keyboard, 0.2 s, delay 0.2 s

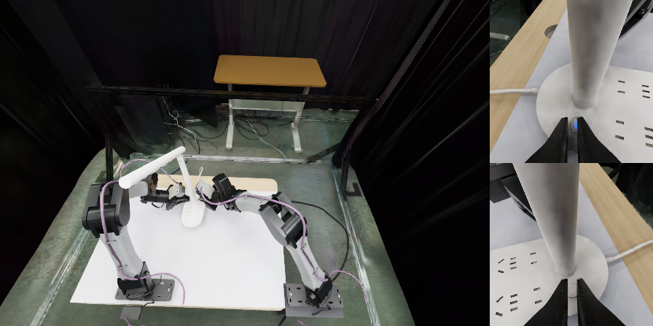R -180 843 456, -79 56 23, 29 1 96, 7. L -253 861 462, 81 55 20, 23 2 -97, 7. Camera 904, 2 78 62, 100 -3 0

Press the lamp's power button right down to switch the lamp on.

R> x1 L> a2 x1
